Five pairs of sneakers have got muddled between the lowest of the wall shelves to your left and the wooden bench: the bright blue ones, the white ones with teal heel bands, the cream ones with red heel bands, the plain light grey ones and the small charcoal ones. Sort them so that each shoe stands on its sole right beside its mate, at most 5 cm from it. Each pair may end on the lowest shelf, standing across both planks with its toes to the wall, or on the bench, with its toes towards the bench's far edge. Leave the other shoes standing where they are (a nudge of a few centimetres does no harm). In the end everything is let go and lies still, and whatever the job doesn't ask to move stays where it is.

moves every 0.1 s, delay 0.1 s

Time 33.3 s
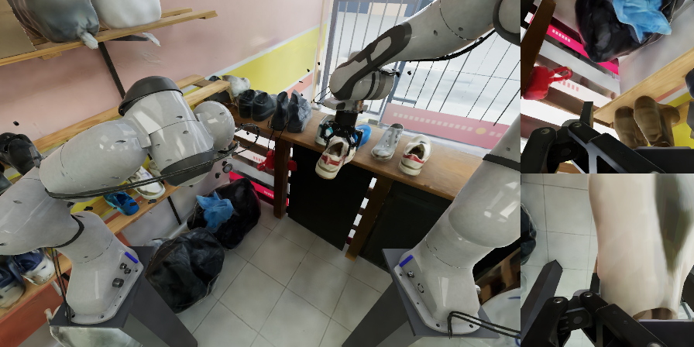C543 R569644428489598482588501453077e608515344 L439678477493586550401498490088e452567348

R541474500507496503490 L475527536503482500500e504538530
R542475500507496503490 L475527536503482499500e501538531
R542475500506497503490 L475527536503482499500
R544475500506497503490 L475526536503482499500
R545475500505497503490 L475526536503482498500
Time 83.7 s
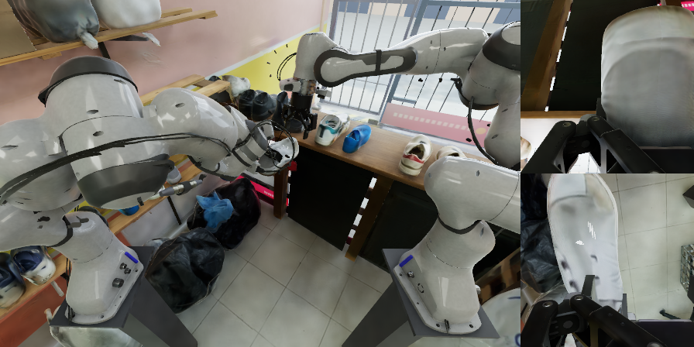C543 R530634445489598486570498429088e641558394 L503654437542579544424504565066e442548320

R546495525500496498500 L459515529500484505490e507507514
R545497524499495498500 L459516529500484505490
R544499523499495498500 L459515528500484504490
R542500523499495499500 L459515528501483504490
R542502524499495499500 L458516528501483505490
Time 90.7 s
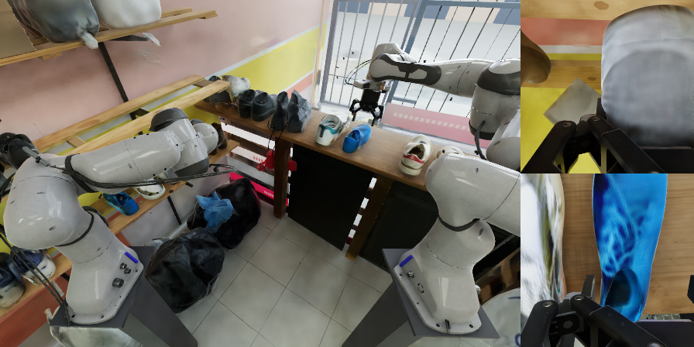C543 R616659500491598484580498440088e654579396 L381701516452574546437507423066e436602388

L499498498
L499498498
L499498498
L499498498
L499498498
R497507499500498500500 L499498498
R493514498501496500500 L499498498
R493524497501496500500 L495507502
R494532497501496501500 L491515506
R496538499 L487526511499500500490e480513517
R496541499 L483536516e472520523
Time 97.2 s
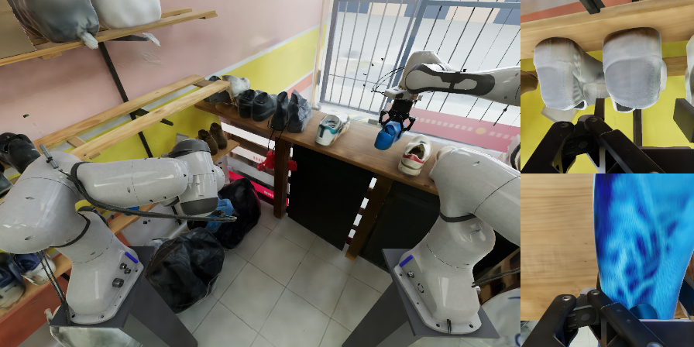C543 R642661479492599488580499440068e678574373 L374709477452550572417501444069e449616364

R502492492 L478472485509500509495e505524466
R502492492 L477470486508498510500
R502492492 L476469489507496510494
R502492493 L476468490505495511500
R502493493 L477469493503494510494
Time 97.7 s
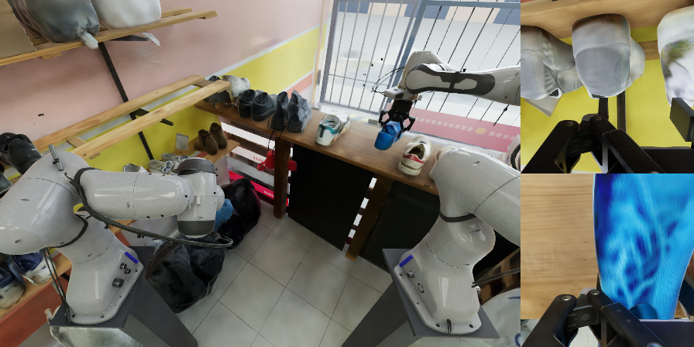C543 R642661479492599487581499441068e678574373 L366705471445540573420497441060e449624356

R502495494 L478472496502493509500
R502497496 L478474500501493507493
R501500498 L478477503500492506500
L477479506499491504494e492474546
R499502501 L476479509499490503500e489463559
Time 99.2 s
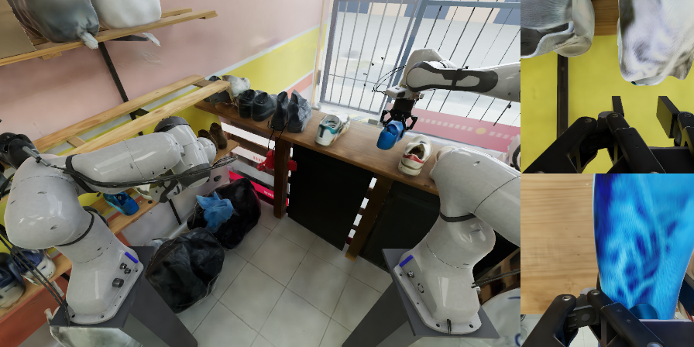C543 R643659477493599486581497442068e678572372 L340697481430550551440498420040e437608386

R499501502 L477491510500499493500
R499500502 L478490509502501495500
R499500502 L478490509502502497500
R500499502 L477489511502503497500e495519498
R500499502 L477489514502503497500e490507509
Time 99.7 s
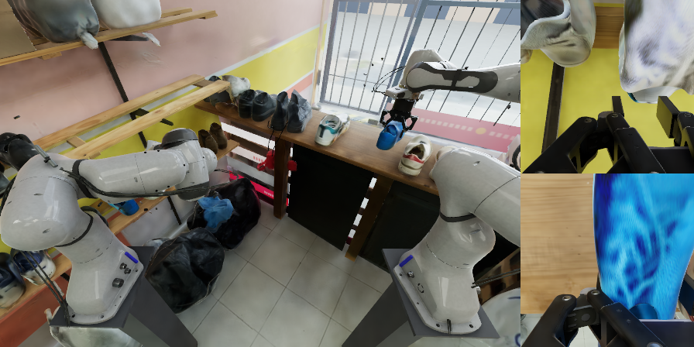C543 R643660477493599486581498442068e678572372 L333700484437560548442504419040e437616383

R500499502 L479489517502503496500
R500499502 L484488516502503497500
L486487515502502498500e488486519
L488488513e488484519
L490489512
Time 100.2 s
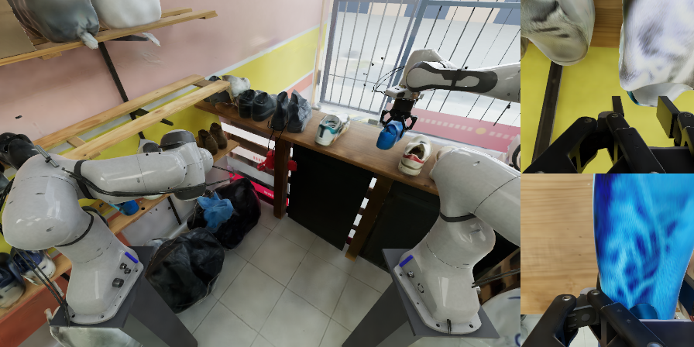C543 R643659477493599486581498442068e678572372 L327702488441564550440507420040e434618386

L492486510502501500500
L493485508e490476519
L493484508e489474519
L492484508
L493485506
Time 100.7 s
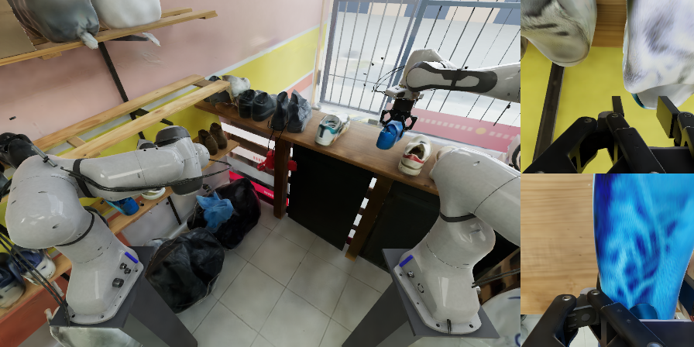C543 R643659477493599486581498442068e678572372 L324703491443564551438507422040e430617390

L495485503
L497485501e495479511
L499486499e497480508
L500486498
L501487499
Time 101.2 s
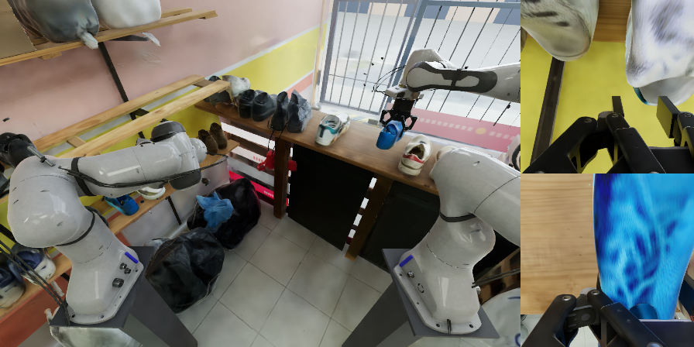C543 R643659477492599486581498442068e678572372 L323701492442563552439508421040e428614393

L500491499
L499495498
L498499496
L498501496
L499502496
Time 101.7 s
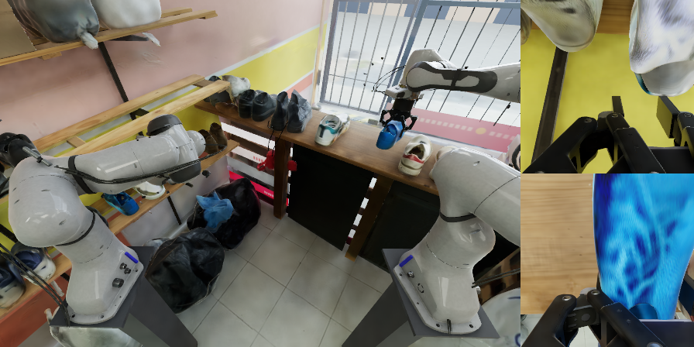C543 R643659477492599486581498442068e678572372 L323699492442563552439509421040e427610395

L500502497
hold
hold
hold
hold
hold
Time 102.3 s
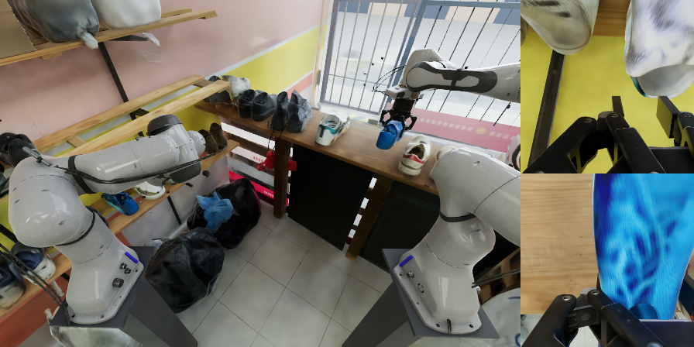C543 R643659477492599486581498442068e678572372 L323699491442563551439508421040e427610395

hold
L498499501
L498499501
L498499502
L498499502
L499499502
L500500502
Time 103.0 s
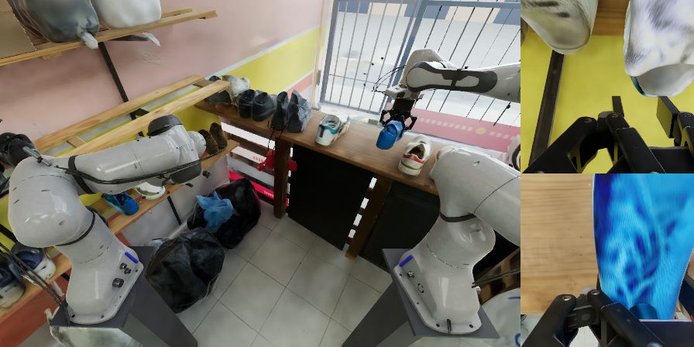C543 R643659477492599486581498442068e678572372 L323699491442563551439508421040e428610394

L500501502
L501501502
L501501502
L501501502
L501501502
L497507505500498499500
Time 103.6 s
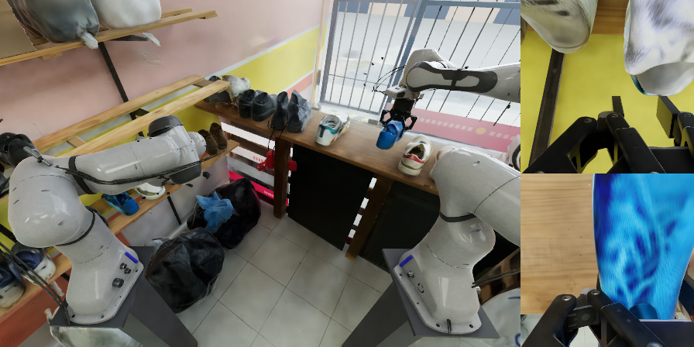C543 R643659477492599486581498442068e678572372 L323699491441563551439508421040e427611395

L493513508500497498500
L489520510499495498500
L485523511498494499500e457489532
L485523512498494498500
L488520515499494497500
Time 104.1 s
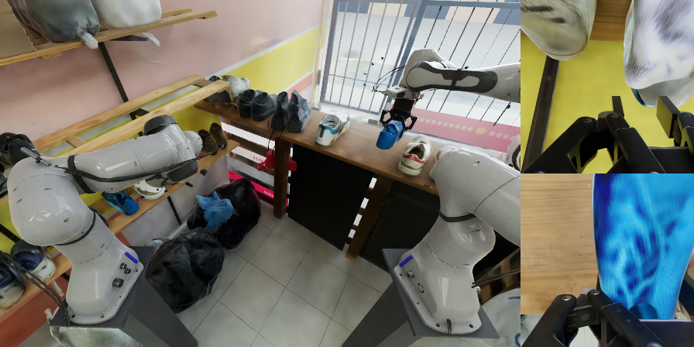C543 R643659477492599486581498442068e678572372 L320706493440564548443507418040e421611399

R500511500499500501490 L492513516499496496500
R500521500 L495509516499497495500
R500531500499500502490 L498505514499498495500
R500535501 L500504512499499496500
R500531503499500502490 L501501510499500497500
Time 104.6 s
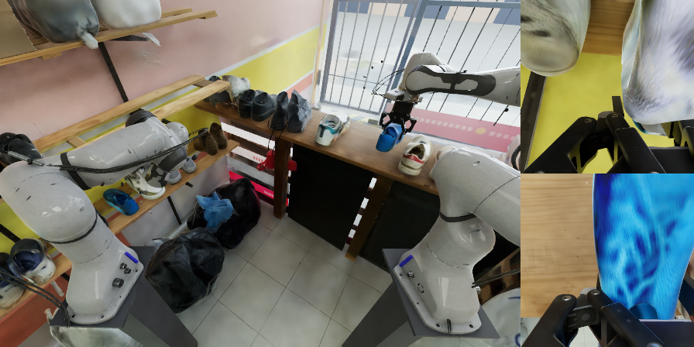C543 R643665476491598484581498442068e678575372 L316713496441567544446508416040e408610406

R499527506 L502501509499500497500
R499522508 L502501507498501497500
R499518509 L501501506498501498500
R499514509 L501498506
R499512509 L501496505
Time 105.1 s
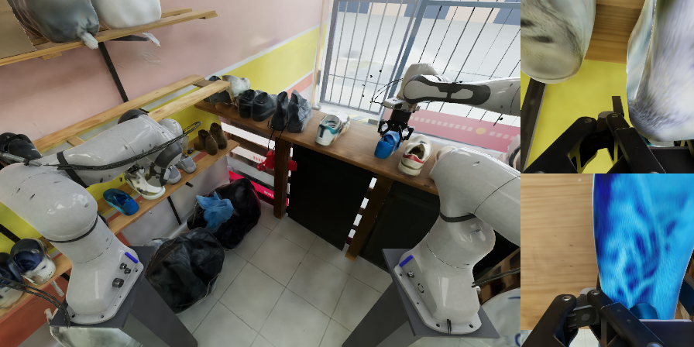C543 R643672475489598483581498442068e679580373 L315716497443569544447509416040e403609408

R500512509 L502495505
R500513508 L503494504
R501514508 L503494504
R500513508 L503494503
R500510508 L502494503
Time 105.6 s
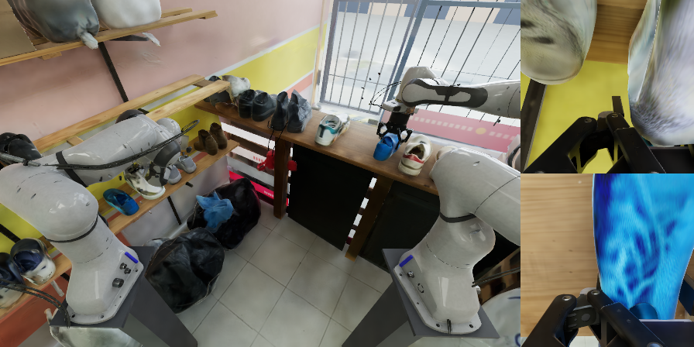C543 R643675475490598483581498442068e679581374 L316716498443569544446509416040e402608409

R500507508 L501495503
R501505508502500499521 L500497501499500499460
R501504508502500499521 L500500499499500499460
R501503506502500499521 L500502498499500500462
R502502503501500499512 L500503498500500500473
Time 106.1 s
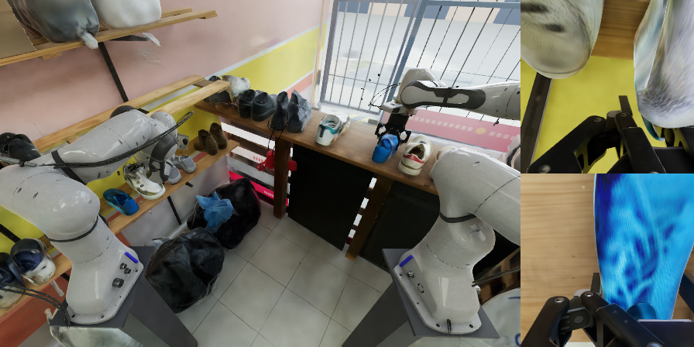C543 R642677477489598484581500441086e679582374 L316714499444570543446509416017e399605410

R502501500 L501503498500500500483
R503500499 L501503498500500500490
R503499498 L500503498500500500491
R502498498 L500503498500500500491
R501498498 L500503498500500500491
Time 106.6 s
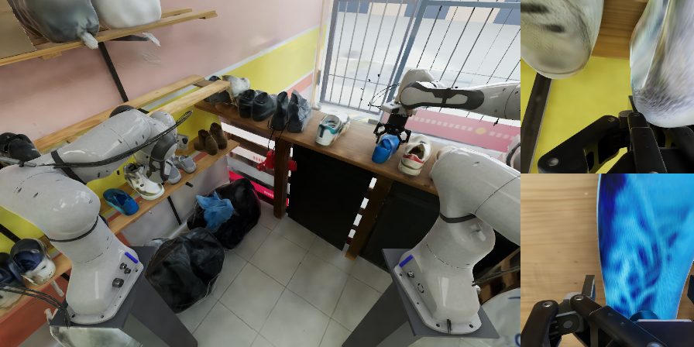C543 R643677478490598485581499441088e678582375 L316714499444570543446509416008e399605410

R500499498 L500503498
R498500498 L500503498
R498500498 L499503498
R498500498 L499503498
R498500498 L499503498
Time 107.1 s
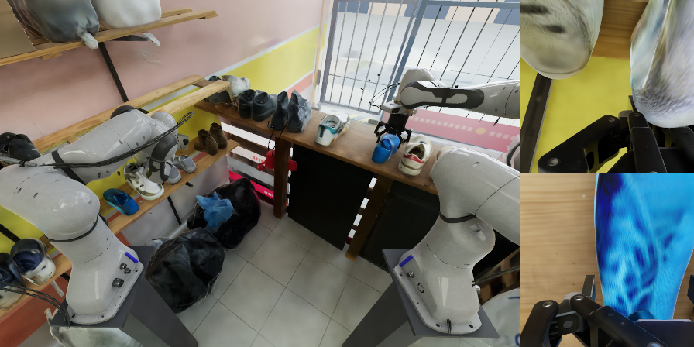C543 R643677478491598485581499442088e678581375 L316714499444570544446509416008e400605410

R498500498 L499503498
R498500498 L499503498
R499499499 L499503498
R499499499 L499503498
L499503498
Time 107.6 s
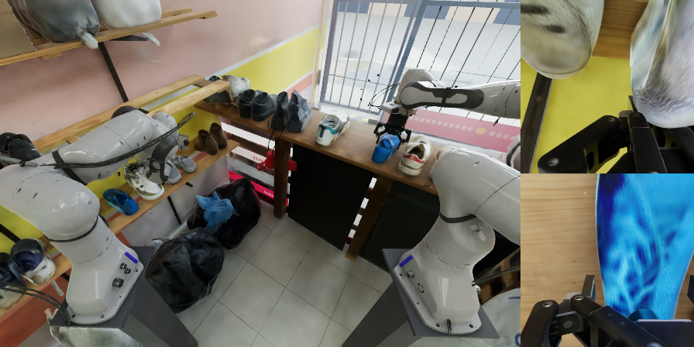C543 R643677477490598484581499442088e678581375 L316714499444570544446509416008e400605410

L499503498
L499502498
L499502498
L499502498
L499503498
L499502498
L499502498
L499502498
R500494501 L504499494
R501488502 L510495491
R502482503 L515492487
R502477504 L519488485
R503474503 L522485485
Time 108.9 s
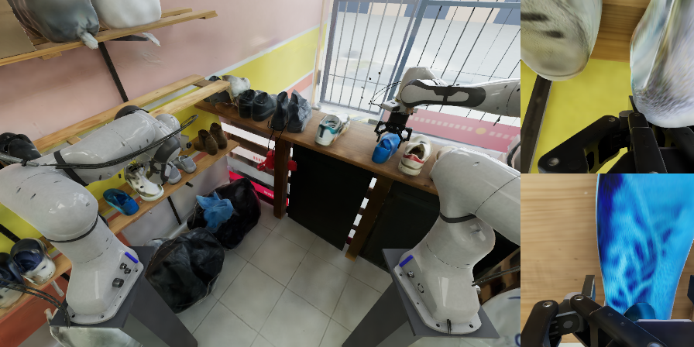C543 R643674478490598486581500441088e678579375 L318714497444571544446509416008e405605408

R504473502 L522481486500501501492
R504473501 L523479488500503501492
R505473501 L522476490500505502492
R504471502 L521474491500506503492
R504471502 L519475492499507503493
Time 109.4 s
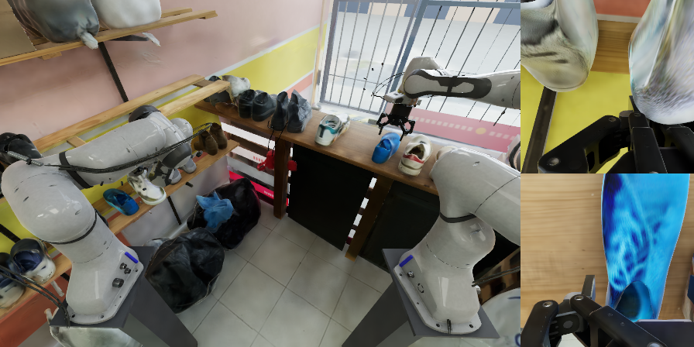C543 R643665480490599487581501441088e677575374 L326712491446571545443508418007e417605403

R503477501 L514478494499505503493
R500481499 L510481496499505503493
R497485498497500500500 L507483498500504502493
R495488497497501500500 L505484499500504502493
R494489497497501500500 L505485499500503503493e505488498
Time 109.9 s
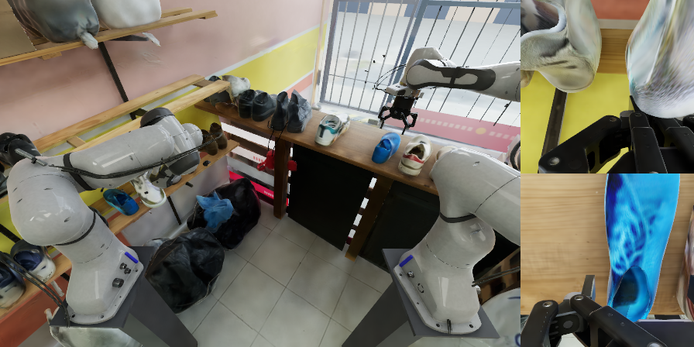C543 R643658480489599487581501441088e676572374 L330709488448571547439507421006e425605397

R494490497497502500500 L505486499499503503493e503487499
R494490497497502500500 L505486500499503503494
R494490496497502499500 L505485499499503502494
R494491496497502499500 L505485499500502502494
R496493496497502499500 L504486499
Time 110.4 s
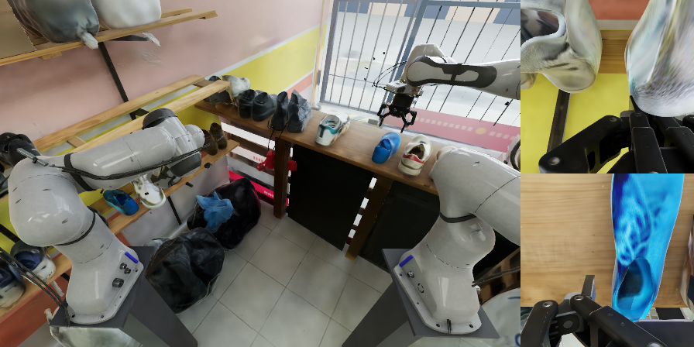C543 R640655480488598487580502441088e676571374 L331708488448571548437506422006e427605396

R498495497497502499500 L504487500e500485502
R499496497497502499500 L503488502e499486503
R500497497497502499500 L503488502
R499497499 L503488503
R499498501 L503488502
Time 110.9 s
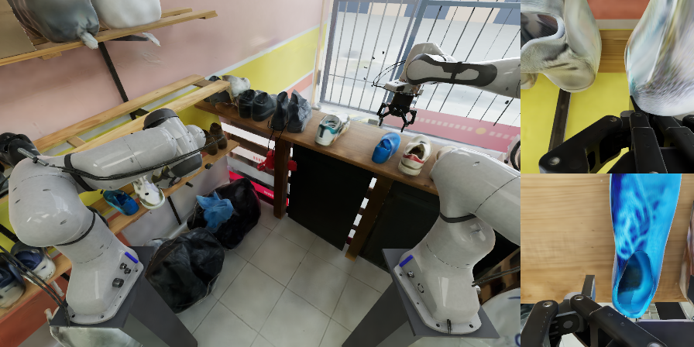C543 R640654479489598485580500440088e676571374 L332708487448570548436506423006e428604396

R500499502 L502489502
R500500502 L501491501
R501501502 L501495501
hold
hold
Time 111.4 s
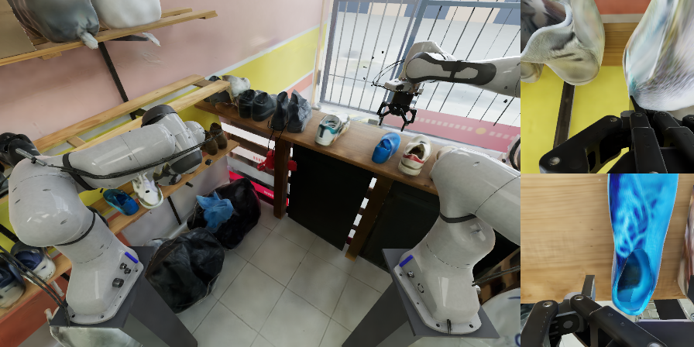C543 R640653479489598484579499439088e675571374 L332704488447570549436505423005e428602396

R499502501 L500503499
R498502500 L500503499
R498502500 L500503499
R499502500 L501503500
L501503500
L501503500
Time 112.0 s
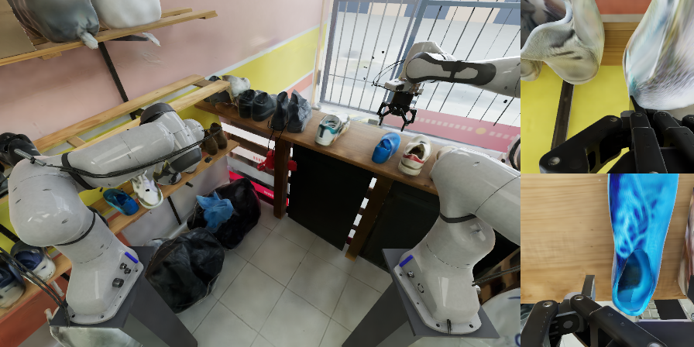C543 R640654479489598484579499439088e675571374 L332704488447570549437506423005e427601397

L501503500
L501503500
L501503500
L501503500
L499508497498497499495
L498512493496494497495
L496517490495490495495
L496519489495488493495
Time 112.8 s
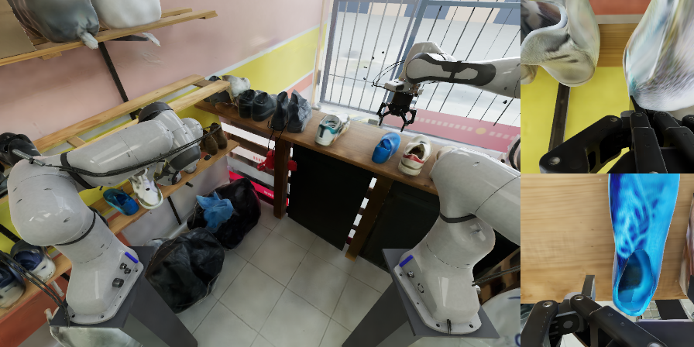C543 R640654479489598484579499439088e676571374 L332707486445571544439502421005e422599400

L496516493497487492495
L497515496498488492495
L499516499500491493495
L501518500500495495495
L503516500500498497495
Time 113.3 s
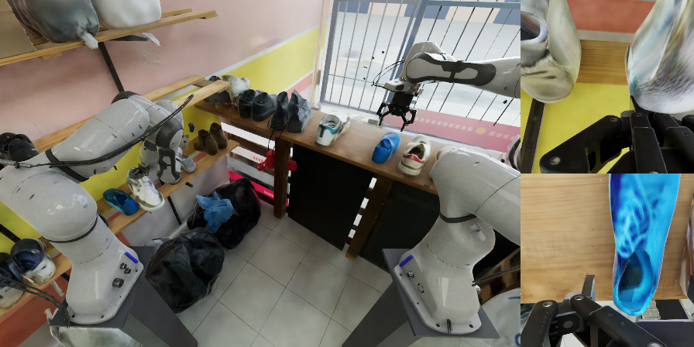C543 R640654479489598484579499439088e676571374 L329711484445576534449502414005e407591408

L505513499
L505512498
L504512497
L502511497500499499538
L501511497500499499538
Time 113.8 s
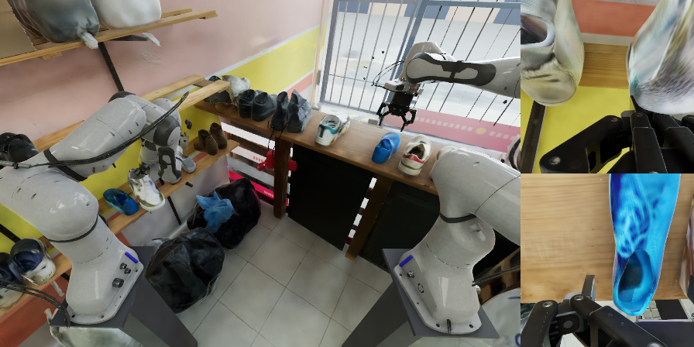C543 R640654479489598484579499439088e676571374 L330712484445576534449502414006e405592409

L501510497500499499536
L498508498501499500527
L497506498501499500517
L497504499501499500508
L498500502
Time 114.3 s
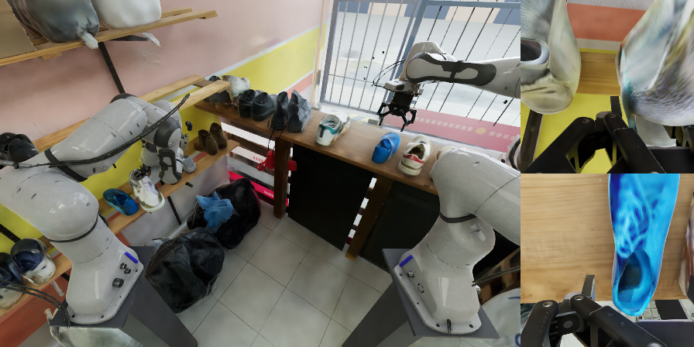C543 R640654479489598484579499439088e676571374 L331715482445577533450502413043e405593409

L499498504
L500498504
L500498503
L500498503
L500498501
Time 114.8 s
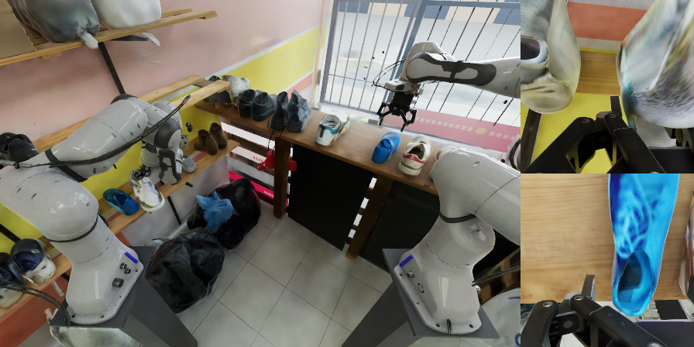C543 R640654479489598484579499439088e676571374 L330715483445577534450503413043e406593409

hold
L504492497
L507485494500501501500
L509478491
L512474486499501502500
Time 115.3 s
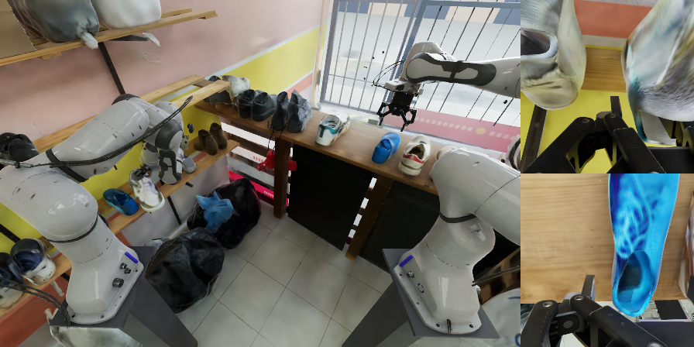C543 R640654479489598484579499439088e676571374 L331712485445575536448503414043e408593408

L513471481
L513469479499500500500
L508471471497500500500
L503474464495500499500
L497481456493499499500
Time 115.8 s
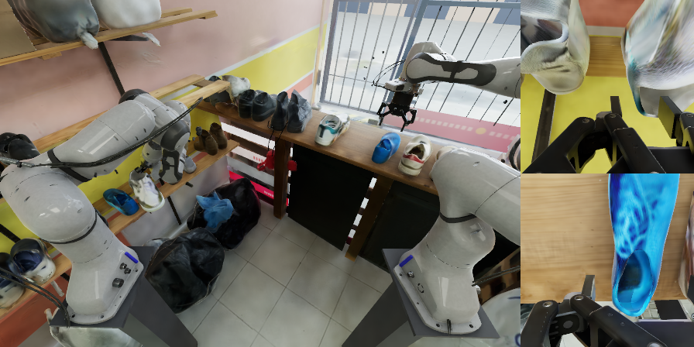C543 R640654479489598484579499439088e676571374 L335704481442573537446500416043e416589404

L493486452492498498500
L494490461494498497500
L495491464494499497500
L496491467494500498500
L497491468494500498500
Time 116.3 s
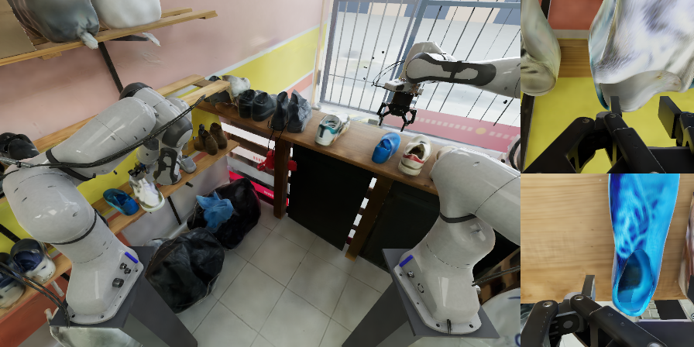C543 R640654479489598484579499439088e676571374 L331702471441574532448495415043e420584401

L499492472495500498500
L500492475495500498500
L501492478495501498500
L501493479495501498500
L501493480495501498500
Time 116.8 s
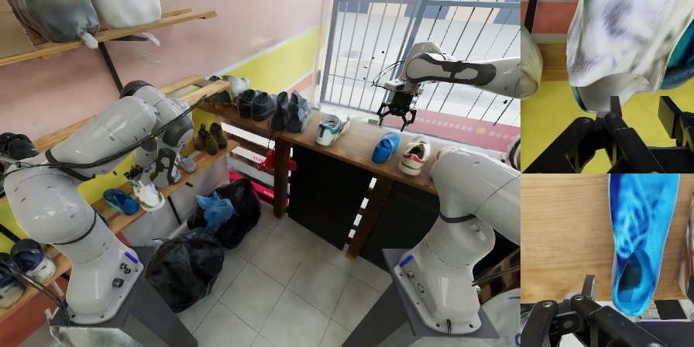C543 R640654479489598484579499439088e676571374 L330701465440575529448492415043e421582400

L501493480496501498500
L501493480496501497500
L501493482496501497500
L502493485496501498500
L503493488497501498500
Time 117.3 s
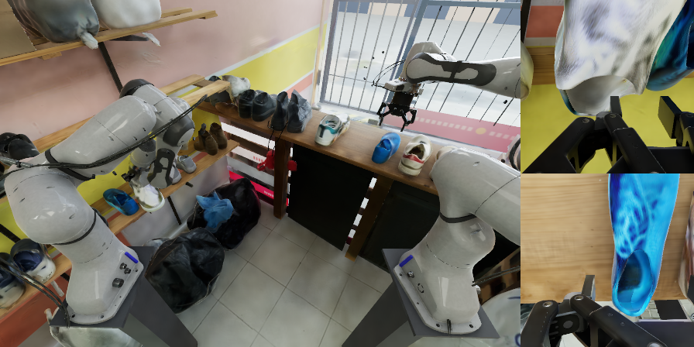C543 R640654479489598484579499439088e676571374 L329701461440576527448490415043e422581399

L504494490497501498500
L504494490497501498500
L504494490497501498500
L504495491498500498500
L504497494
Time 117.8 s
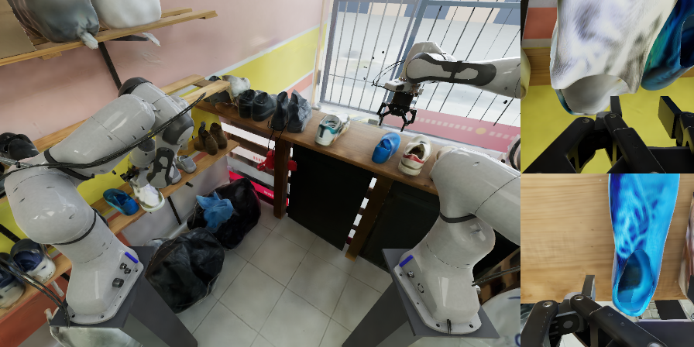C543 R640654479489598484579499439088e676571374 L329699460441576527448489415043e422579399

L504499496
L502501498
L499502499
L497502500
L497502500
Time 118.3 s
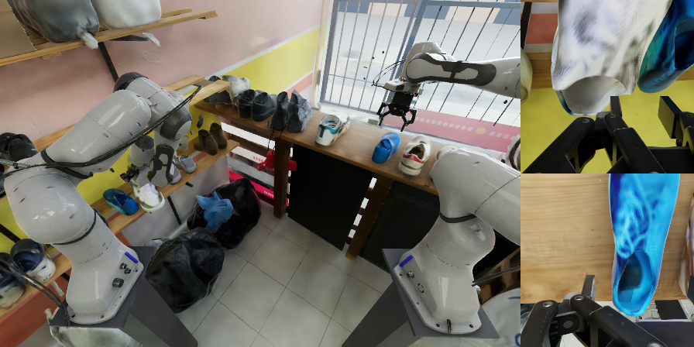C543 R640654479489598484579499439088e676571374 L330699458442578526448489416043e421576399

L498501501
L499501502
L500501502
L499501502
L499500502
L499500503
L494505506499503501500
L489510510499506501500
L483516513498508501500
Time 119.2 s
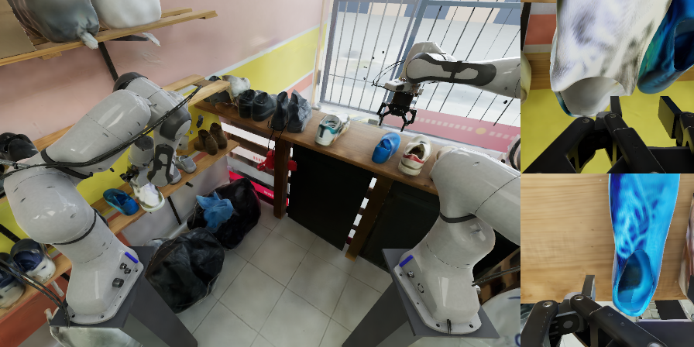C543 R640654479489598484579499439088e676571374 L330700459443578526446489416043e421578399

L478519515498510502500
L477520515498510502500
L480519515498510502500
L486513512499507503500
L489512511499505502500
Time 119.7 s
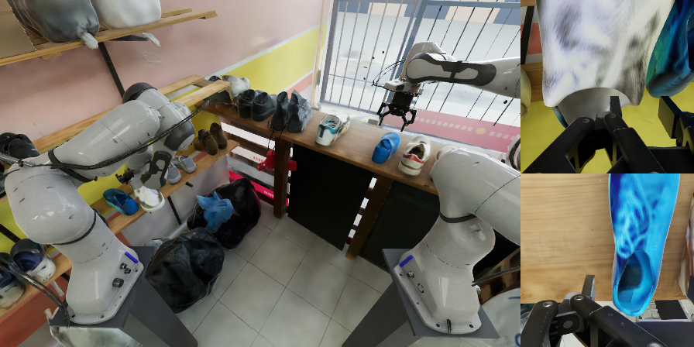C543 R640654479489598484579499439088e676571374 L323707462446579529439487422043e422586400

L492511510499504500500
L494508509499503499500
L493507508
L492507507499502498500
L493508506498502498500
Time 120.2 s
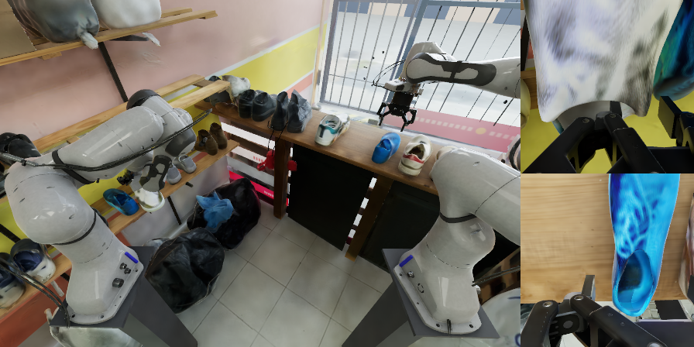C543 R640654479489598484579499439088e676571374 L322710464447580529437486423043e421591401

L493510505497502498500
L493511504497501498500
L495512503497501497500
L496509503
L498506502
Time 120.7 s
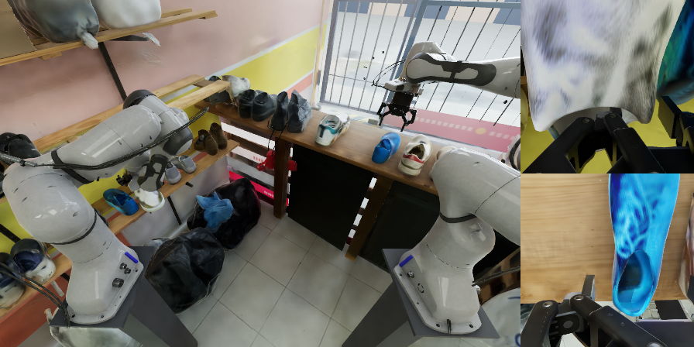C543 R640654479489598484579499439088e676571374 L320713465449581528436485425043e418591403

L500504502
L502503501
L502503501500500499460
L501503501500500499460
L500502500500499499460
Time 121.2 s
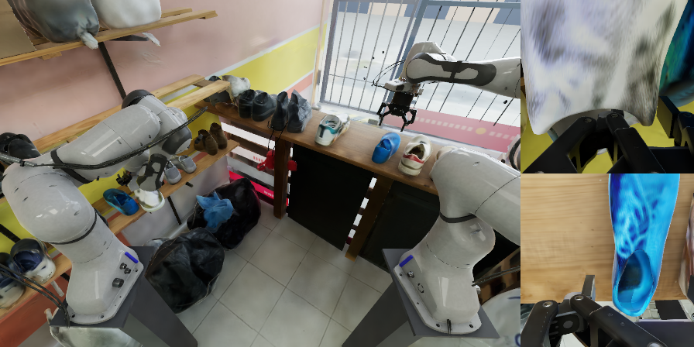C543 R640654479489598484579499439088e676571374 L320714465449582528435486425030e417591403

L500502500500499500470
L499501500500499500480
L499501499500499500486
L500501500500500500487
L500501500500500500487
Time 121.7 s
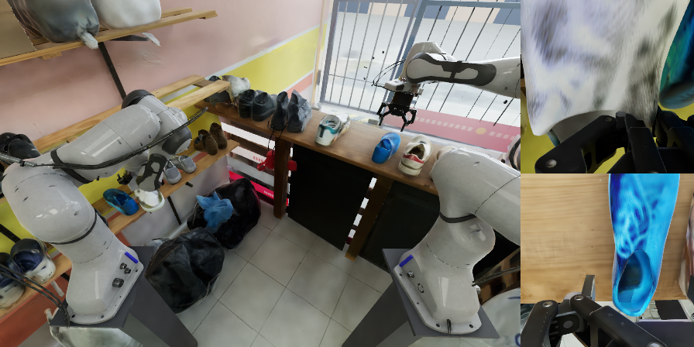C543 R640654479489598484579499439088e676571374 L320714465450582527436486425013e418592403

L500501500500500500487
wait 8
L502495498503500503490
L505489496505500507490
L508483493508500511490
L511478492509501514490
L514474490510502516490
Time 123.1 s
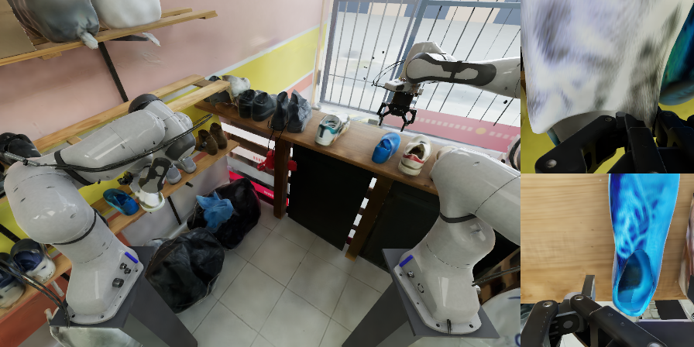C543 R640654479489598484579499439088e676571374 L321712464444577531438487422013e424597398

L515472489510502517490
L515468487511502517490
L514465487511501517490
L512461487512501517490
L510456488513500517490
